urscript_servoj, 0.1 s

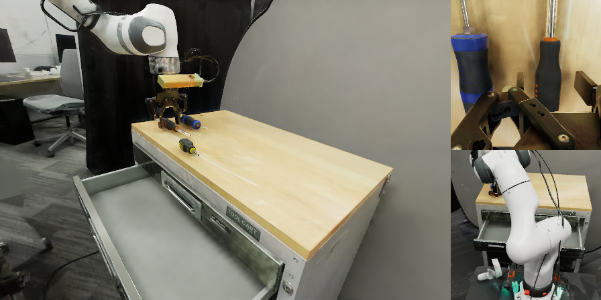R joints 45 44 -27 -80 19 122 -77, 668 306 20, 4 -1 -100, -100 -3 -4, 62. Camera 320 -367 265, 62 67 -41, 75 -65 7
servoj([0.7865, 0.7654, -0.4705, -1.4039, 0.3364, 2.1330, -1.3362])
rq_move(76)

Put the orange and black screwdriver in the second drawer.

servoj([0.7884, 0.7632, -0.4658, -1.4357, 0.3445, 2.1893, -1.3436])
